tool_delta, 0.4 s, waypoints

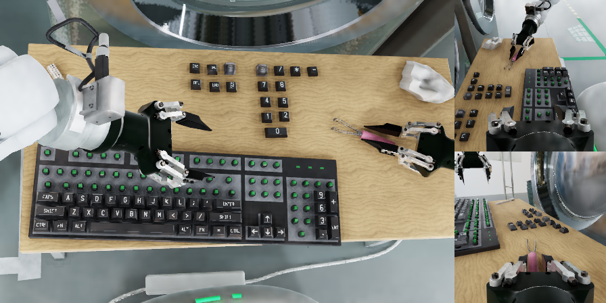R 413 844 318, -92 28 29, 30 0 95, 23. L 119 743 237, 79 61 5, 7 0 -100, 67. Camera 1235, 19 94 30, 98 -19 0

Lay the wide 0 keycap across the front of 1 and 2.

R507500495500501500504 L500500500500500500501
